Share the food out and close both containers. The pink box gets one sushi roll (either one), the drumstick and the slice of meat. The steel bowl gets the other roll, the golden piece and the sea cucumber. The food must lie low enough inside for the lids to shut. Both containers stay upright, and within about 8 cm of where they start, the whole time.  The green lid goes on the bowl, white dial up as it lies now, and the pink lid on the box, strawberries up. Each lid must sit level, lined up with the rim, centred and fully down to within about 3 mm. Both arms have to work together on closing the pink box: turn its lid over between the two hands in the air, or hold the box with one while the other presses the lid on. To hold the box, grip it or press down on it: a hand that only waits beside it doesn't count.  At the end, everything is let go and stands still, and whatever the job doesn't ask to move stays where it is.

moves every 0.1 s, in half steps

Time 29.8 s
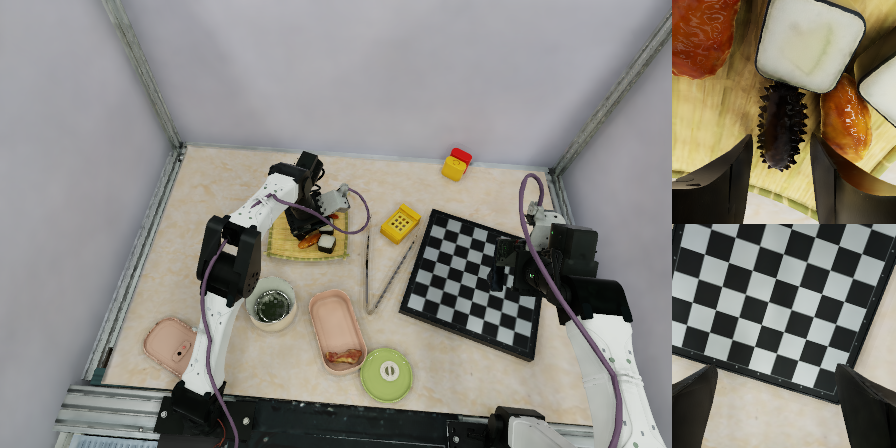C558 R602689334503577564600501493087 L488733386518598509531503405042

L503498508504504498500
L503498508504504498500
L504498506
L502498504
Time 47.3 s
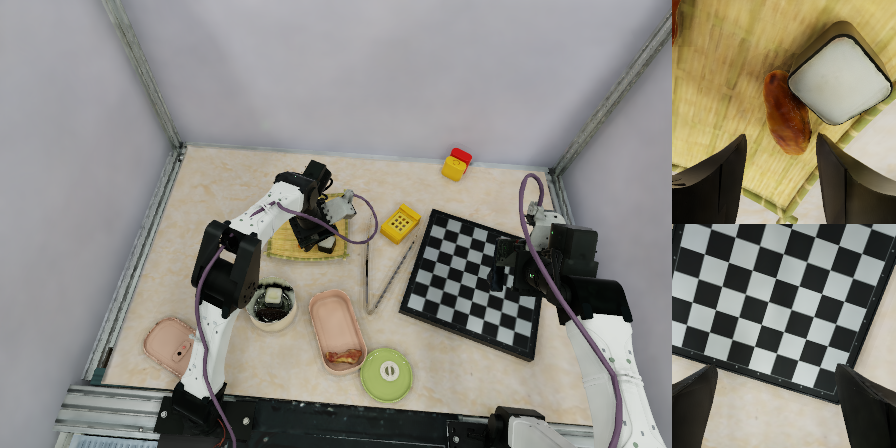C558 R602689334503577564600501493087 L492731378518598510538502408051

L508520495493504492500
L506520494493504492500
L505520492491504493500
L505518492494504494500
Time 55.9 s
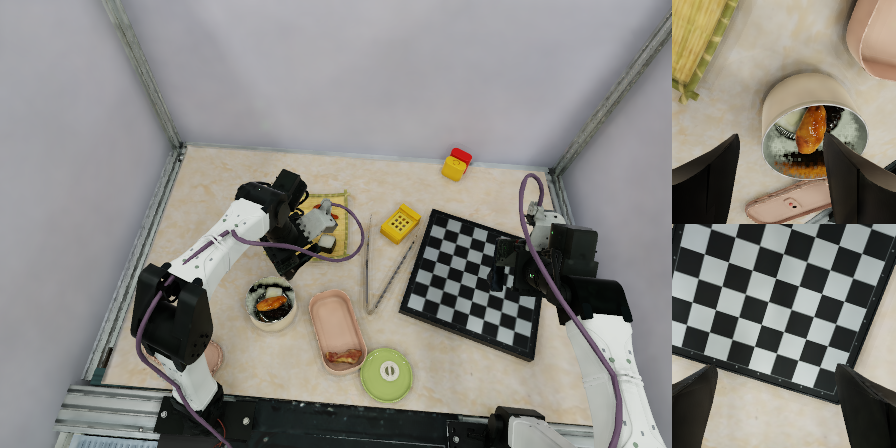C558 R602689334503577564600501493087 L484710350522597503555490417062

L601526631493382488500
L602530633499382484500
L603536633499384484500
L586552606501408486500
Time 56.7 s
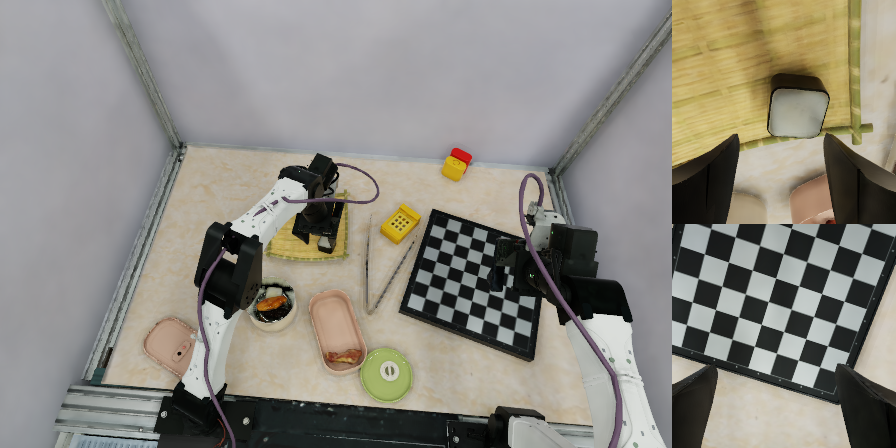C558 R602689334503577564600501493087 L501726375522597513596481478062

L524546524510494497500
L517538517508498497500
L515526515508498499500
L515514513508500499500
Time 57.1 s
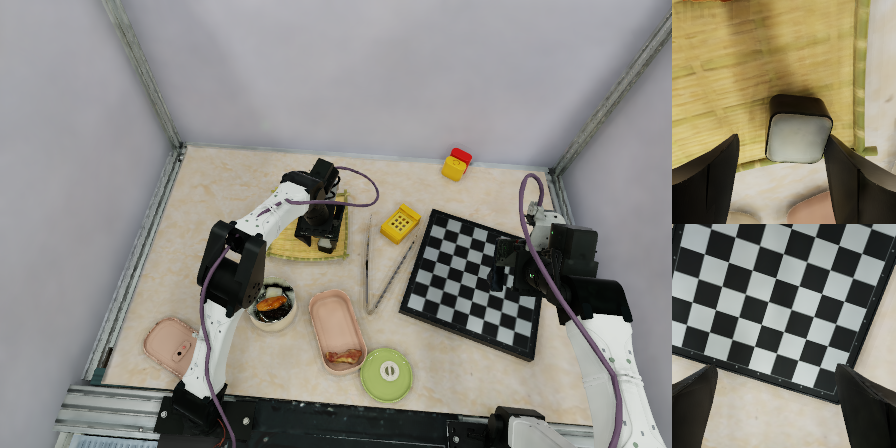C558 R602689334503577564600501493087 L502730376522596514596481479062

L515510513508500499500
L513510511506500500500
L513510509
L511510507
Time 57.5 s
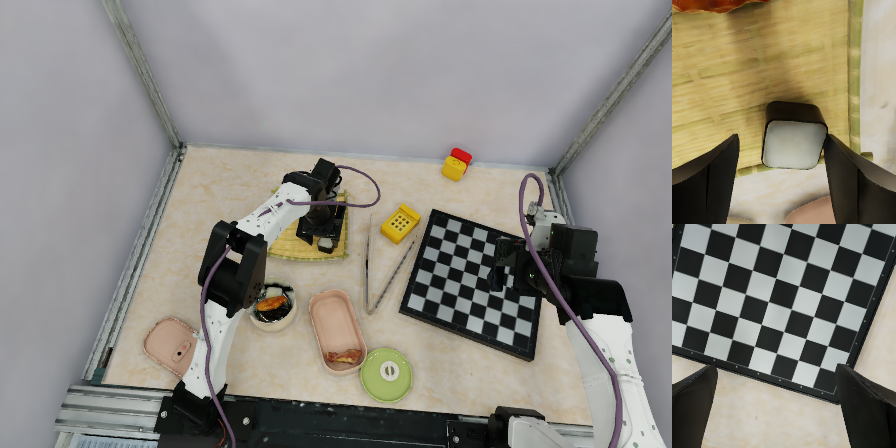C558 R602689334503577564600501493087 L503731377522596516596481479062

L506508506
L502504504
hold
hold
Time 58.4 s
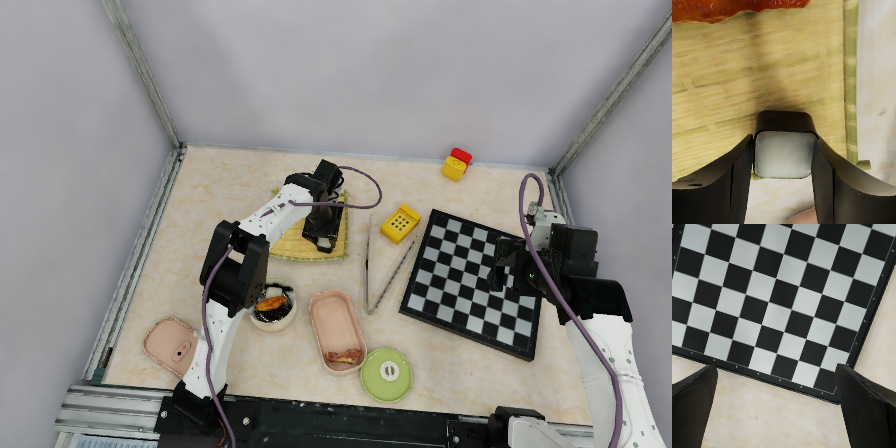C558 R602689334503577564600501493087 L504732377522596517596481479041

L498498498500500500460
L498498500500500500461
L498498500500500500461
L498464498
L498428498
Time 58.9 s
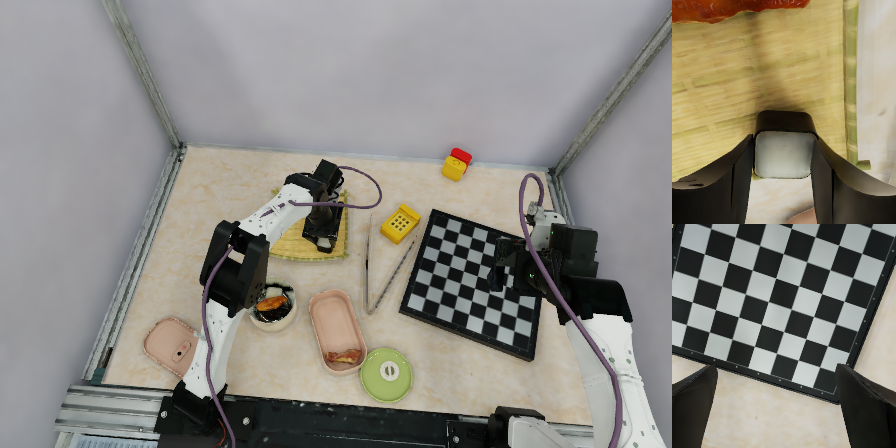C558 R602689334503577564600501493087 L504732377522596517596481479040

L497392482500498502490
L500358472504496502490
L503378422507488510490
L503398375509480517490
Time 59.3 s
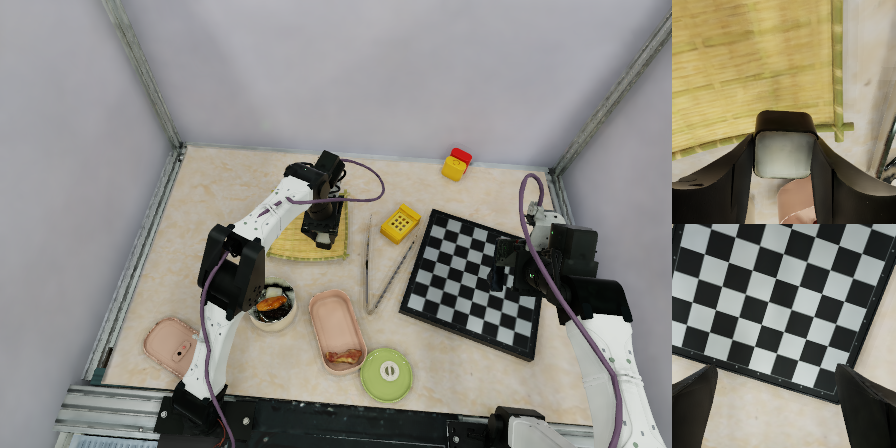C558 R602689334503577564600501493087 L504721372518597517597485482040

L507422343513476521490
L507444337517472521490
L502468354523466518490
L497482370529462516490
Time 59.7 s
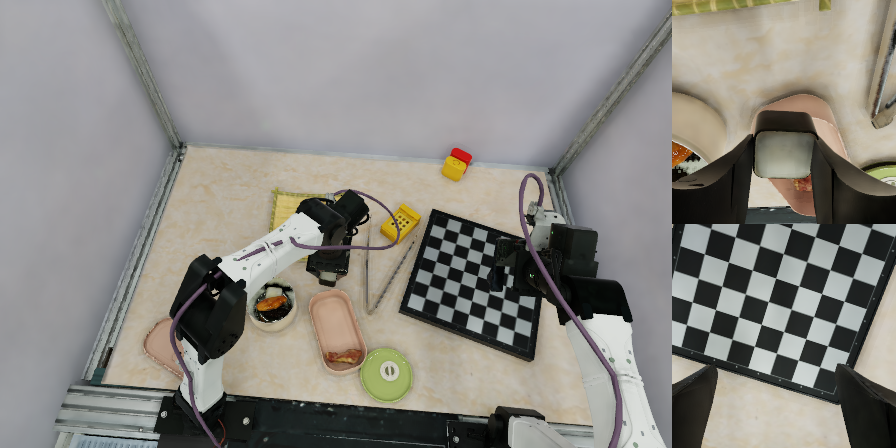C558 R602689334503577564600501493087 L506715343504598521599498488040

L498510408531466510490
L500532440530470506490
L501556484524476500490
L503570512518482497490
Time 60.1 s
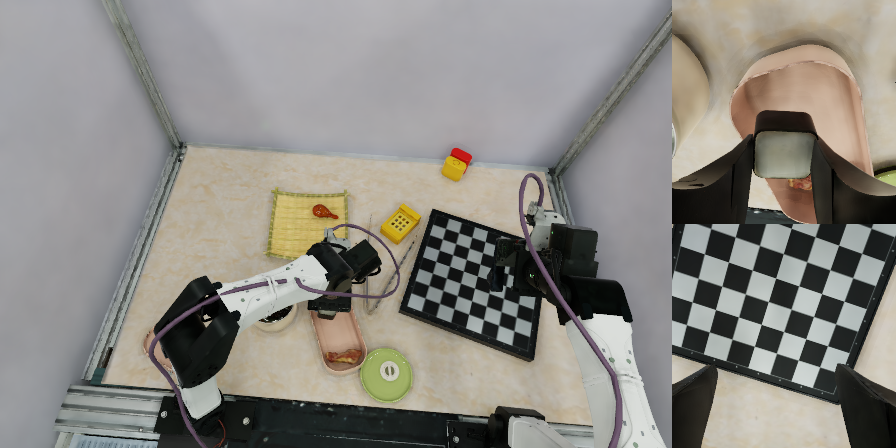C558 R602689334503577564600501493087 L505721329496596528600506496040

L508558528516488493490
L512552529514492493490
L510542527512494495490
L506536526510496497490
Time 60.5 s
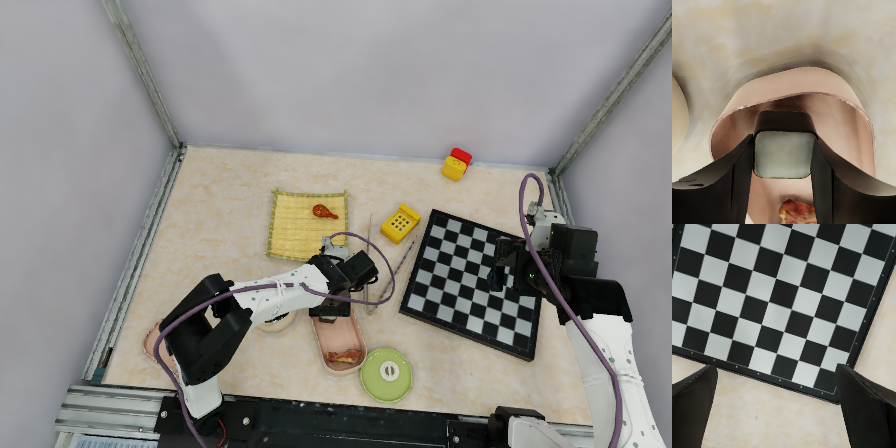C558 R602689334503577564600501493087 L505731330497595531600503500040

L504520524508496499490
L501510520508496499490
L497502518506496500490
L495502516504496502490
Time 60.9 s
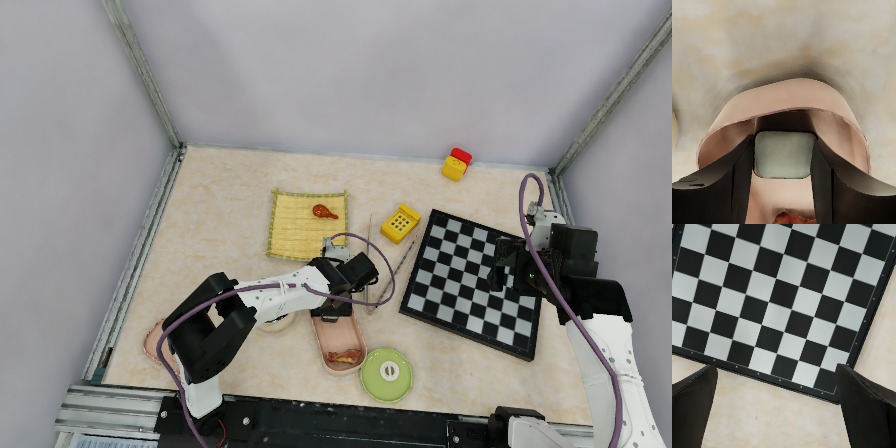C558 R602689334503577564600501493087 L507733331498594533600502500040

L493502513
L493502513
L493502511
L493502511
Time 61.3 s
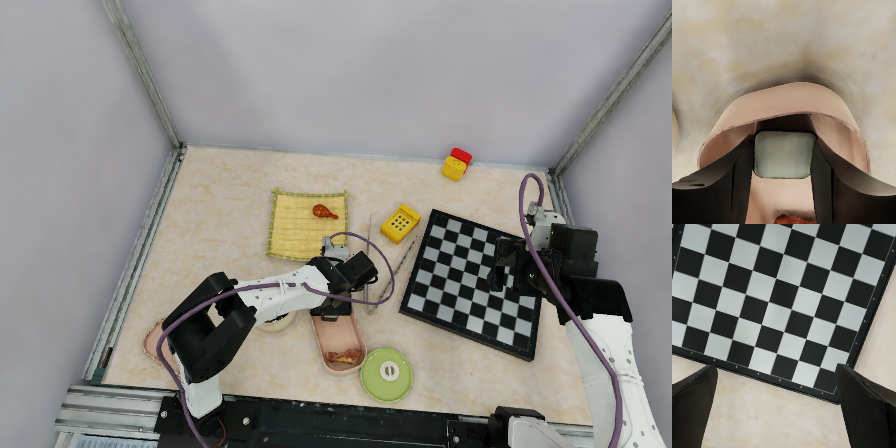C558 R602689334503577564600501493087 L506733332498594533600501501040

L495502508
L494502506
L496502504
L496502504
L496502504502500504514
L496502504502500504512
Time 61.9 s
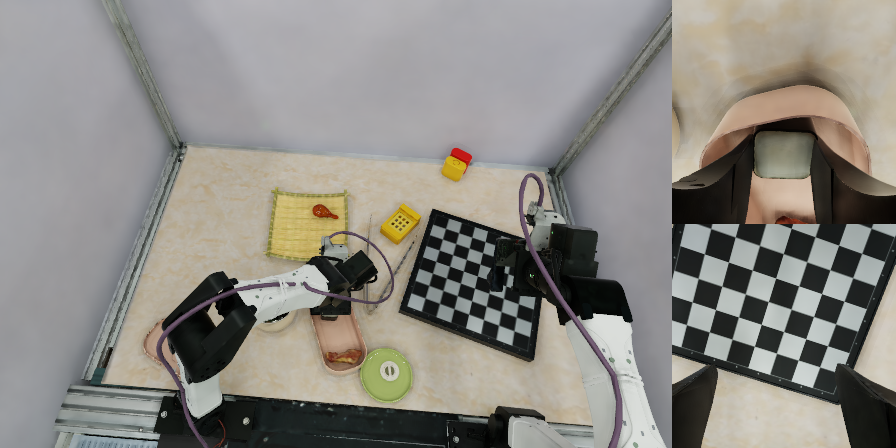C558 R602689334503577564600501493087 L506733333497594534600502501045

L496502504502500504512
hold
L504494500
L504494500
L502494500
L502456500
L502418500
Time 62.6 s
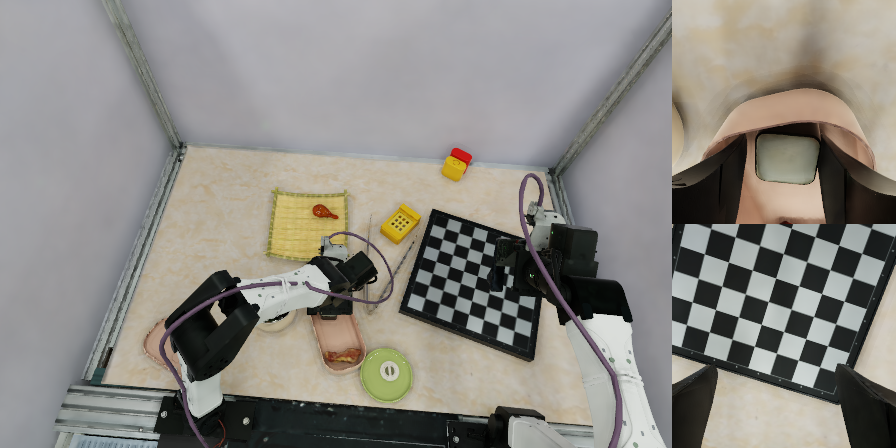C558 R602689334503577564600501493087 L505733333495594534600505502051

L501376508
L501344516
L488366557503474486500
L472406590502450478500
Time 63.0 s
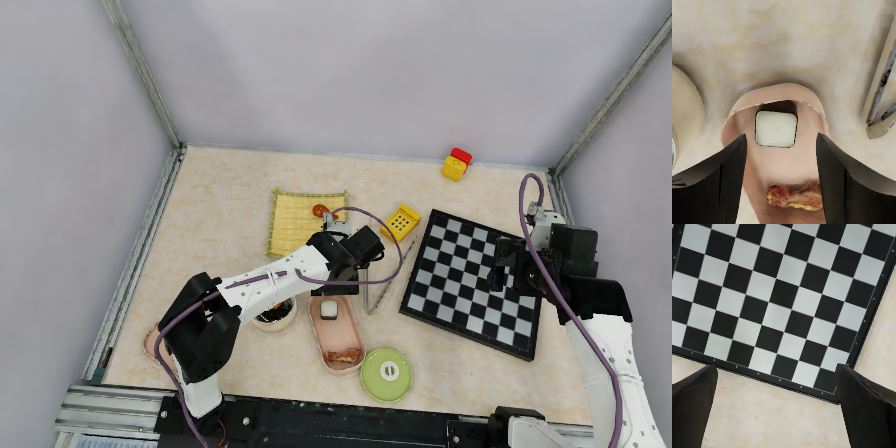C558 R602689334503577564600501493087 L507715341498593538600499508051

L460458621500430474506
L465492633498422470506
L484514637498422466506
L496518639499424460500
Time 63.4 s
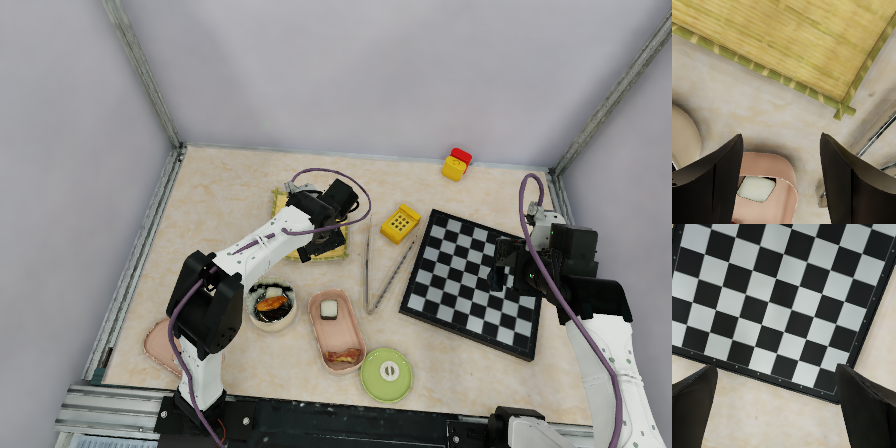C558 R602689334503577564600501493087 L499714364492592538588489546057

L502512642505422458500
L504508648509420455500
L506512646511422455500
L506516640511422455500
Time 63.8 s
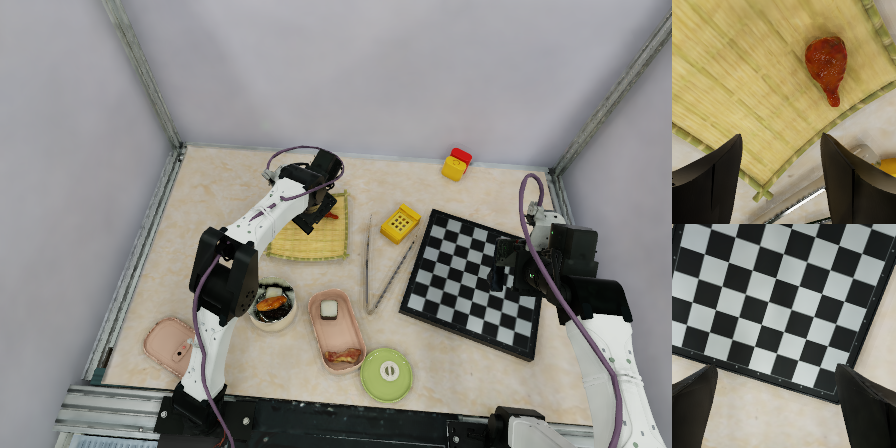C558 R602689334503577564600501493087 L496717386491591541564474572058

L507538602505442464500
L509554570502460474500
L514556531499480482500
L524544522501492484500
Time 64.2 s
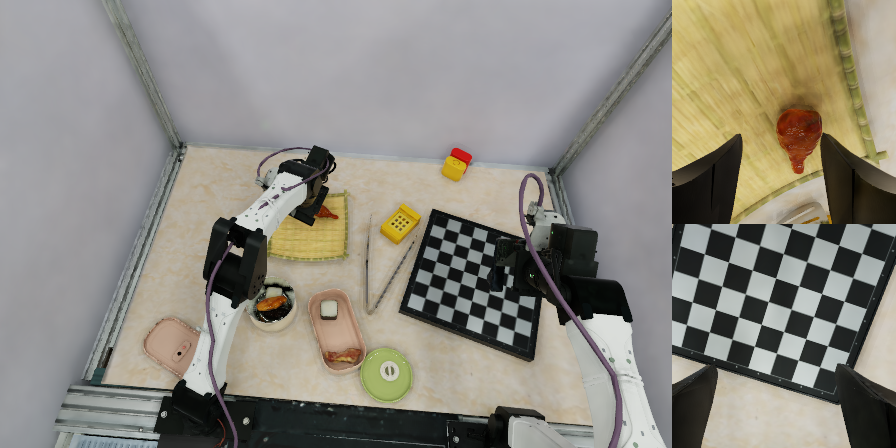C558 R602689334503577564600501493087 L494729399488591539540468586058

L525526520505498486500
L521522519505500486500
L517518511503502488500
L514518503499502490500
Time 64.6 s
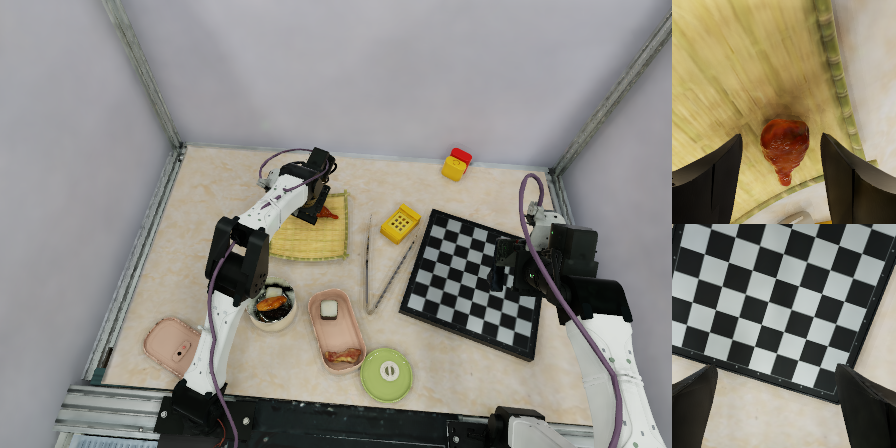C558 R602689334503577564600501493087 L495731402490590542538464585058

L514516497497502492500
L514512495497504492500
L514510495497504492500
L514510493495504492500
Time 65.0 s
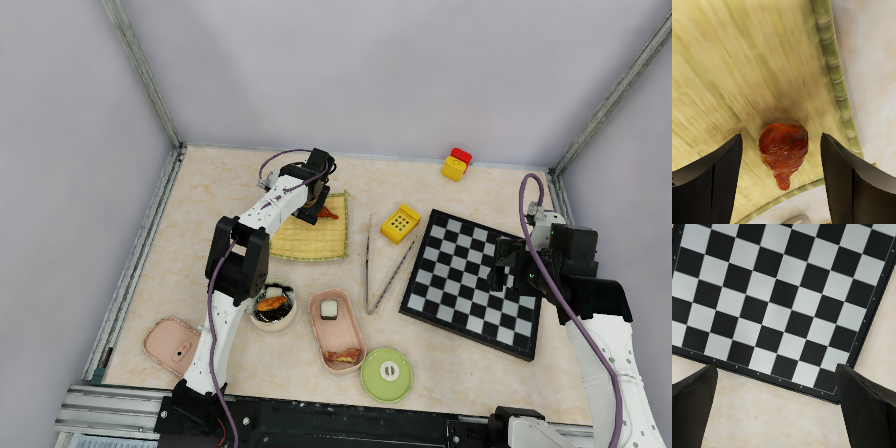C558 R602689334503577564600501493087 L495731402491590543537463585058

L512510493495504492500
L509510491496502494500
L507508491
L507510489
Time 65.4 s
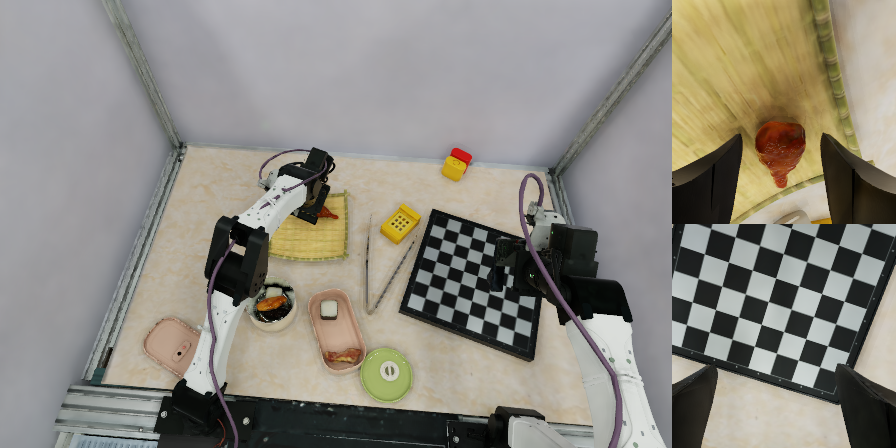C558 R602689334503577564600501493087 L496731403493590543537462585058

L505510490
L505508490
R470518476490490501481 L503508490496502500460
R441538452482480501481 L505508490496502500460
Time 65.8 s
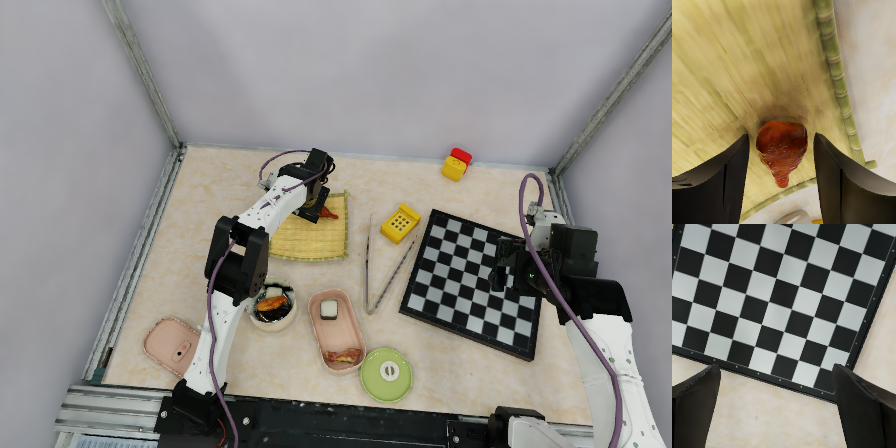C558 R601689333502577563600501495076 L496732402494591542537463585041

R404560422470468504461 L503470492496502500460
R384576396460462505474 L502428494498500500467
R382580386456464503466 L503392480498508502467
R384582382456466499483 L506364472500516504467
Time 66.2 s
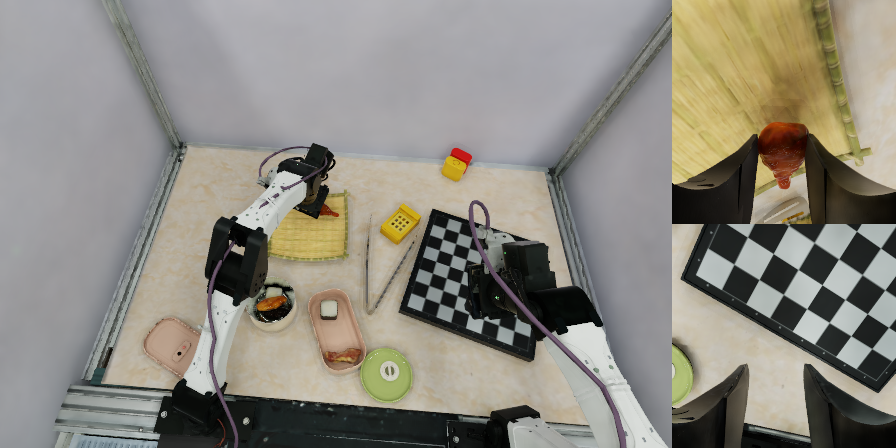C558 R581699321487586549598505518034 L496727401495592540537465586034

R389582381457470491488 L513386427499544510490
R394580385461472483500 L520400386497572516490
R409572396465478480500 L532412353499594518490
R422570409468484478500 L544414351503606516490
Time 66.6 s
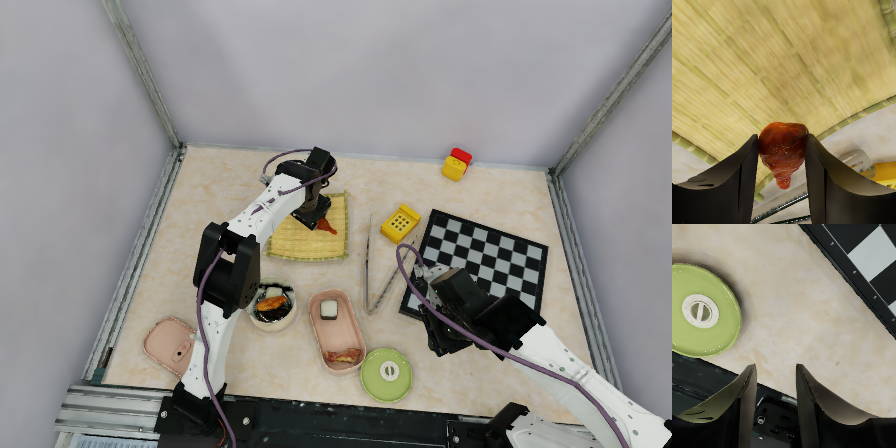C558 R563709306482593531592505538028 L497722387497594533557475578034

R447556430477492480500 L548426360507610514490
R462544445483496481500 L547442364507612514490
R486528465489502487500 L543454363507612512490
R501516482495506490500 L540458361509614511490
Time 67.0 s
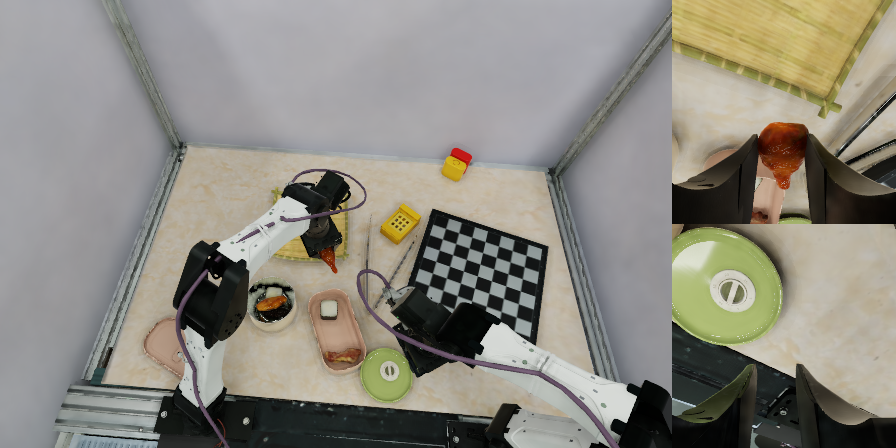C558 R554716297487597519589503545028 L503717360508596526592483534034

R510508493500506494500 L542456361513614509490
R512506495500506494500 L542456361515614507490
R512506495500504494500 L544458361514612505490
R512506495500504494500 L542464361512612503490
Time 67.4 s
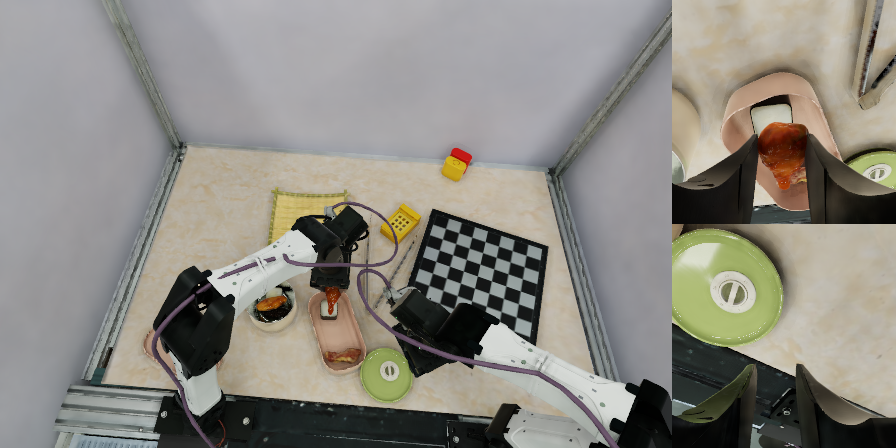C558 R554716297488597519590503543028 L509716336515597520598489481034

R512506495500502494500 L534486383512598503490
R510504495 L527504404510584501490
R506502496 L518534447510554499490
R504502496 L515554481510532495490
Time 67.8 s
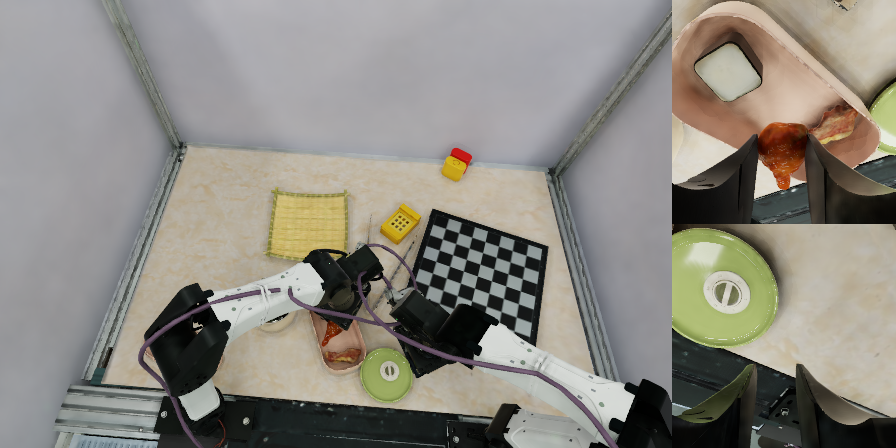C558 R555717297490597520591501543028 L511721320517598513584493447034

R504500496 L514552505511516491490
R504500496 L519544515511510489490
R504500498 L521534517511508489490
L517530517509506491490
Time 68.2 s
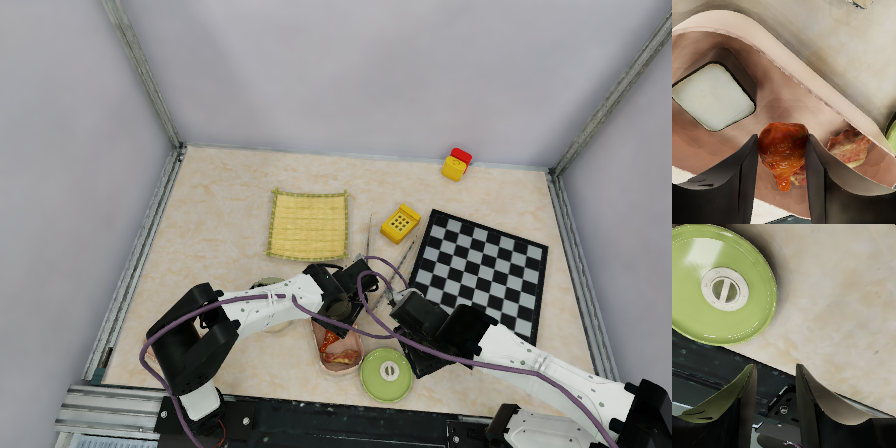C558 R555717296490598519590501543028 L511730319519597514582492444034

L515514515508506493490
L515502513508506493490
L515492511506506496490
L513490511506506496490
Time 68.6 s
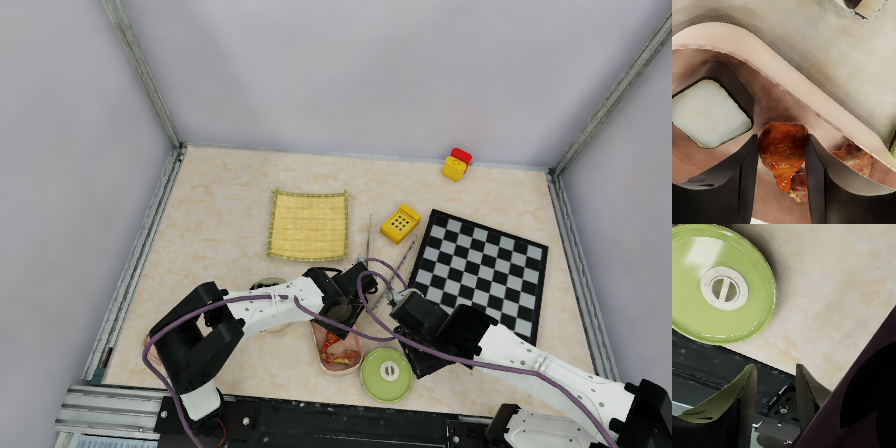C558 R555717296491598519590500543028 L512733319520597515582492443034

L511490509506504496490
L511490509506504496490
L511490507504504498490
L507492508
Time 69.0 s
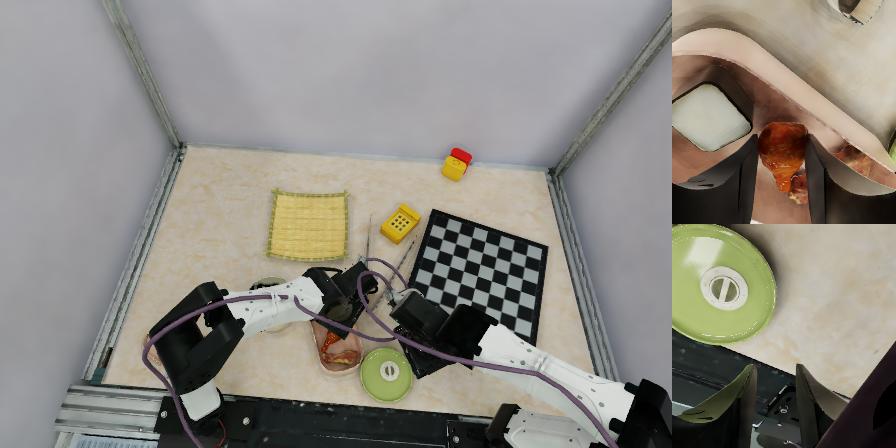C558 R555717296491598519590500543028 L512732320521597515581492442034

L506492506
L506492506
L506492506
L506492506
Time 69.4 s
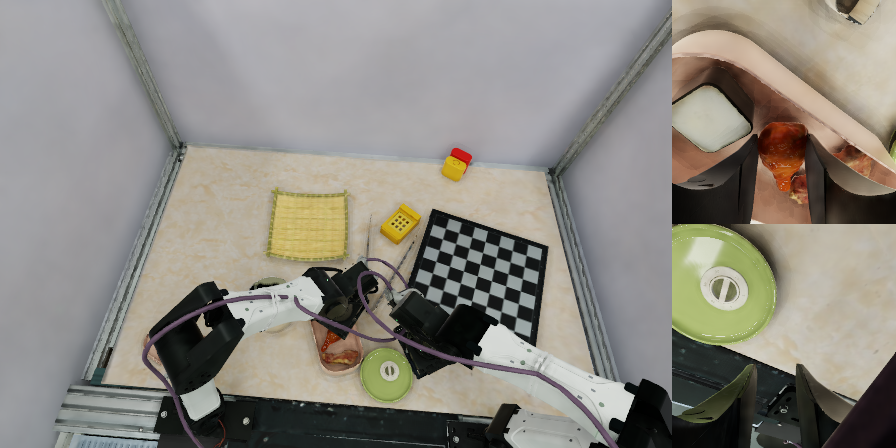C558 R555717296491598519590500543028 L513732320521596516581492441034

L506492504
L502496502
hold
L496502496
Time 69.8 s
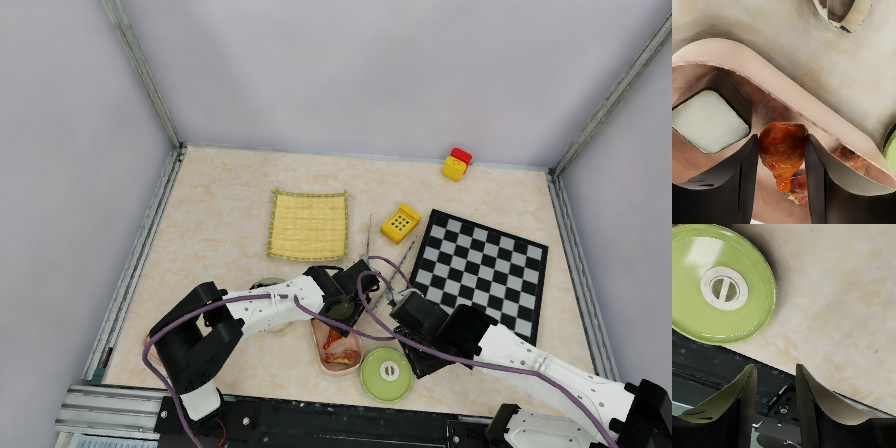C558 R555717296491598519590500543028 L514731321522596516581491441034

L496502496
L496502496
L498502496
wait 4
L500500500500500500514
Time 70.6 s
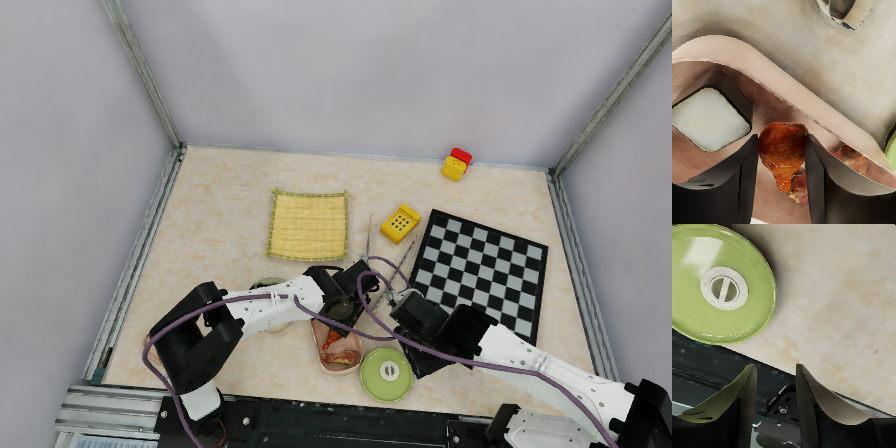C558 R555717296491598519590500543028 L513731321522596516581491441034

L500500500500500500512
L500500500500500500512
hold
hold
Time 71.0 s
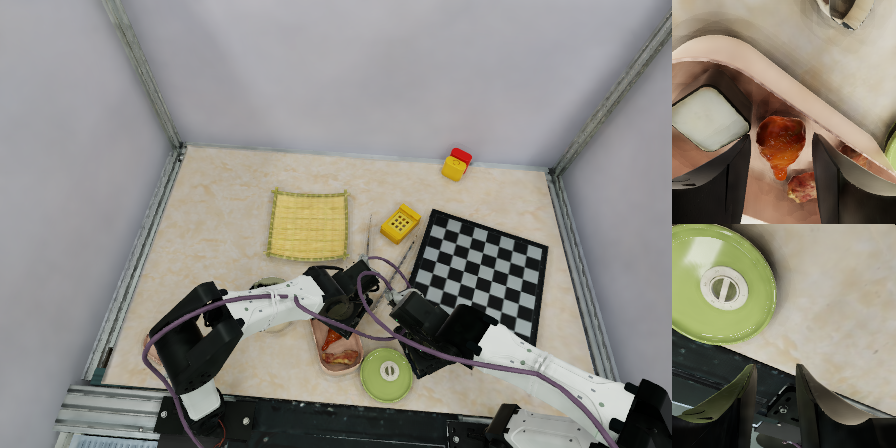C558 R555717296491598519590500543028 L513731321522596516581491441045

hold
L500464500
L500428500
L488390497500496498500
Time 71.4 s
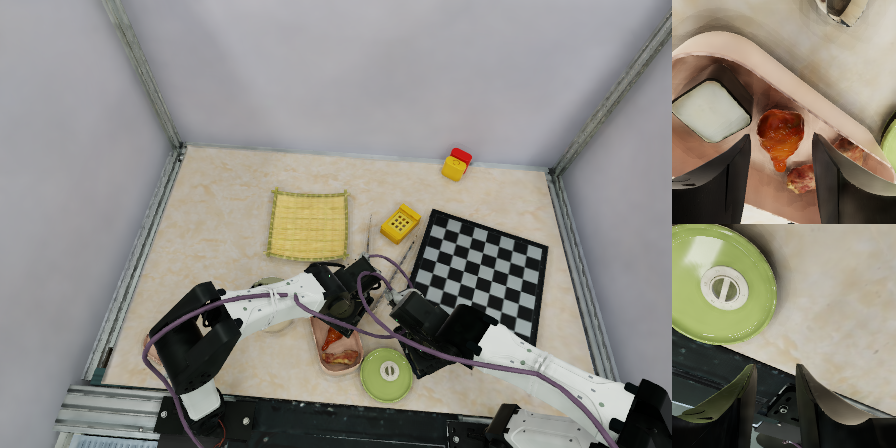C558 R555717296491598519590501543028 L514727321521597515581492441045

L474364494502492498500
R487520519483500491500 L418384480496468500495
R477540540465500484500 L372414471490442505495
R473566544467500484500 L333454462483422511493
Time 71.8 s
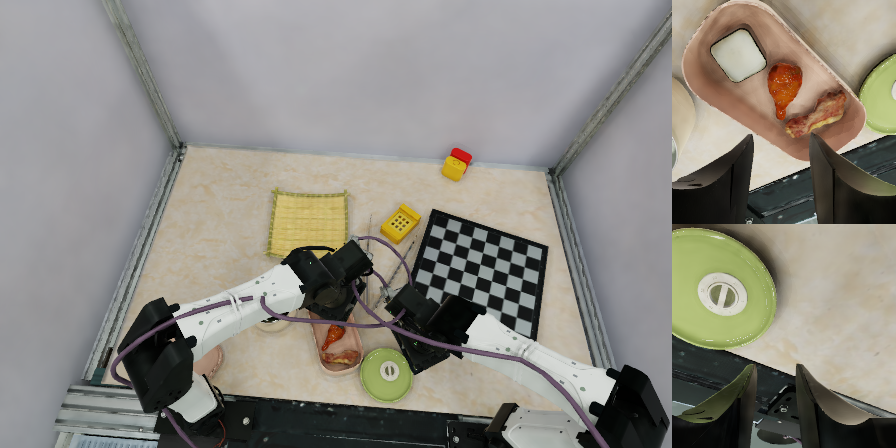C558 R555718297493599514590500543028 L509711320524596518584489447041

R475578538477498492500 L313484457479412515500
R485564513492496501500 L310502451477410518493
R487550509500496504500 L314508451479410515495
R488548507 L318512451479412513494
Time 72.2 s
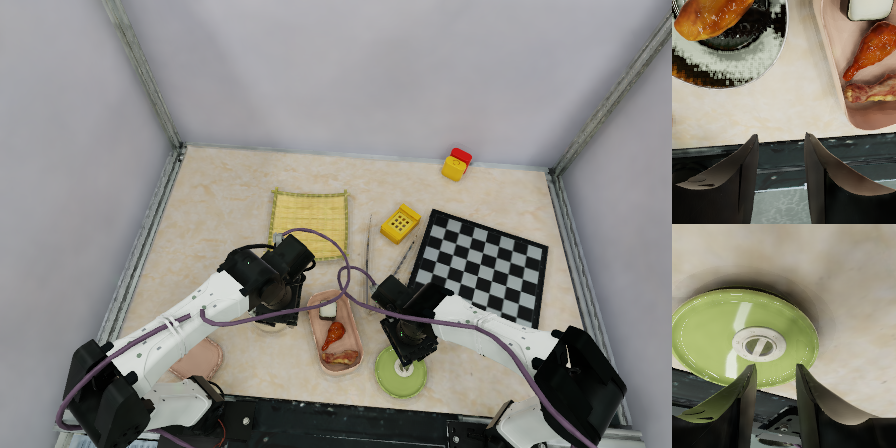C558 R553730301499600503590500543028 L479707315511598517599490494033

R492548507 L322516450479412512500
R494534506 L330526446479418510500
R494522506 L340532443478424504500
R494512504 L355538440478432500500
